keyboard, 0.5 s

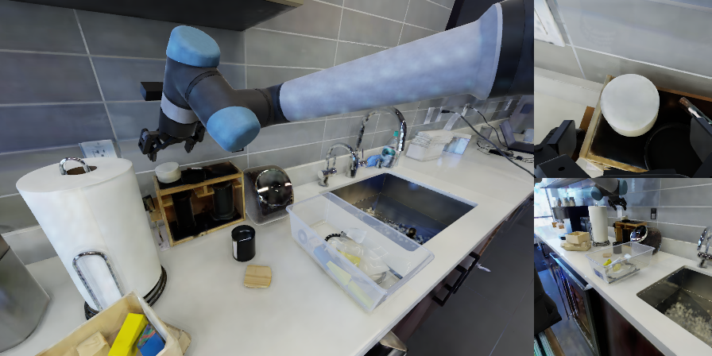R -249 180 495, -47 77 44, 68 0 74, 85. Camera 636, 1 45 89, 100 -2 0

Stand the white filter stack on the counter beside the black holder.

-
